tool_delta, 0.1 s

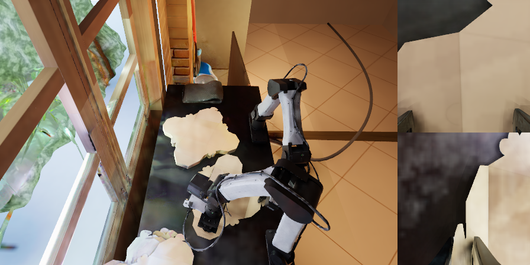R 240 893 490, -49 85 -21, -86 -41 31, 15. L 40 921 426, -10 99 5, 35 -1 94, 76. Camera 936, 0 72 69, 100 0 0

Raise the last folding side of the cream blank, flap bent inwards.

R497519492494499497485 L472499511500487499499
